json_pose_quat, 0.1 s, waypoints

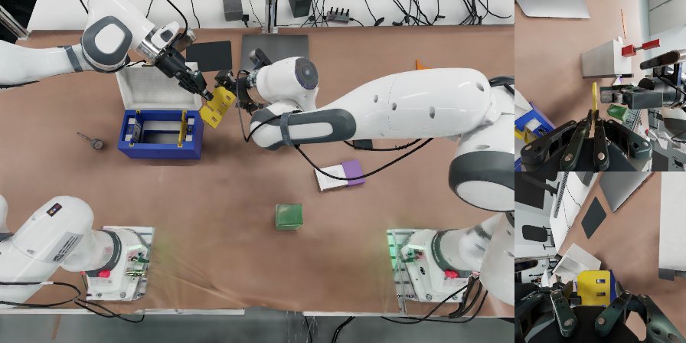R 477 147 227, 34 62 -71, -34 -63 -70, 85. L 461 202 249, -33 -63 -70, -33 -62 71, 6. Camera -16 32 933, 31 2 -95, 0 -100 -2
{"right": {"position": [0.477, 0.147, 0.227], "rotation": [0.367, -0.897, 0.229, -0.093], "gripper": 0.085}, "left": {"position": [0.461, 0.202, 0.249], "rotation": [0.373, 0.895, -0.225, -0.093], "gripper": 0.006}}

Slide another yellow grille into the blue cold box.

{"right": {"rotation": [0.367, -0.896, 0.233, -0.089]}, "left": {"position": [0.457, 0.194, 0.252], "rotation": [0.372, 0.894, -0.232, -0.095], "gripper": 0.000}}
